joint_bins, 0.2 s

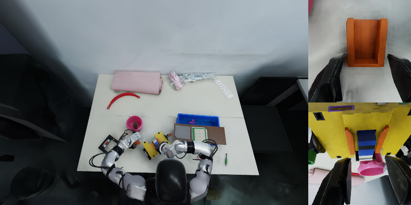R joints -86 -36 65 -22 -38 -34 77, 236 38 165, 37 31 -88, -59 81 4, 43. L joints -53 68 -62 6 -40 43 -35, 273 220 27, 15 -21 -97, -81 -58 0, 51. Camera 15 51 1146, 47 3 -88, 4 -100 -1

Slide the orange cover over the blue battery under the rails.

128 128 128 128 128 128 128 175 128 128 128 128 128 128 128 27
